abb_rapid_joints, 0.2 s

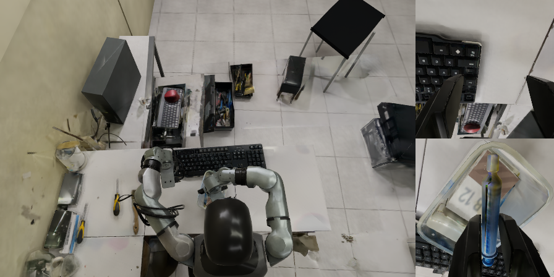R joints -106 -20 90 9 -10 -32 69, 208 44 109, -1 0 -100, -39 92 1, 14. L joints -112 56 -125 40 20 -64 -36, 308 233 109, 2 12 -99, -16 98 12, 59. Camera 15 49 1096, 40 1 -91, -2 -100 -2
T_ROB_R: MoveAbsJ [-106.4,-19.7,90.2,9.0,-10.1,-31.7,69.2], vmax, fine, tool0;
T_ROB_R: g_MoveTo 14.1;
T_ROB_L: MoveAbsJ [-111.5,56.0,-124.9,40.4,20.0,-63.7,-36.4], vmax, fine, tool0;
T_ROB_L: g_MoveTo 59.1;

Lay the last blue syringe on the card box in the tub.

T_ROB_R: MoveAbsJ [-104.1,-18.5,91.7,10.5,-13.5,-31.5,67.0], vmax, fine, tool0;
T_ROB_R: g_MoveTo 0.0;
T_ROB_L: g_MoveTo 58.1;
